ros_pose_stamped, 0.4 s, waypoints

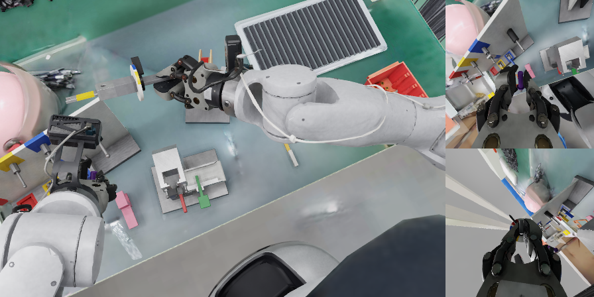R 522 -95 274, 82 43 -39, -54 33 -78, 7. L 454 103 253, 48 -18 -86, -64 -74 -20, 10. Camera 224 2 891, 20 -16 -97, -62 -78 0
right_pose: {position: {x: 0.5216, y: -0.0950, z: 0.2736}, orientation: {x: -0.562, y: 0.615, z: -0.142, w: 0.535}}
right_gripper: {position: 0.0074}
left_pose: {position: {x: 0.4539, y: 0.1030, z: 0.2531}, orientation: {x: -0.893, y: 0.362, z: -0.267, w: 0.005}}
left_gripper: {position: 0.0098}

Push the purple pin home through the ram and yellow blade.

right_pose: {position: {x: 0.5213, y: -0.0953, z: 0.2720}, orientation: {x: -0.563, y: 0.614, z: -0.142, w: 0.534}}
right_gripper: {position: 0.0000}
left_pose: {position: {x: 0.5270, y: 0.0495, z: 0.3337}, orientation: {x: -0.865, y: 0.327, z: -0.380, w: 0.023}}
left_gripper: {position: 0.0000}
